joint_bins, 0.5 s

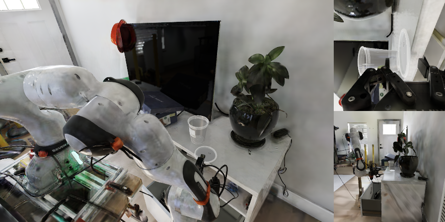R joints -89 80 11 -88 85 100 102, 356 -468 514, 100 7 -3, -3 1 -100, 59. Camera -203 -629 1168, 73 45 -52, 48 -88 -9

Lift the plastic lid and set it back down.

128 128 127 128 129 127 128 168
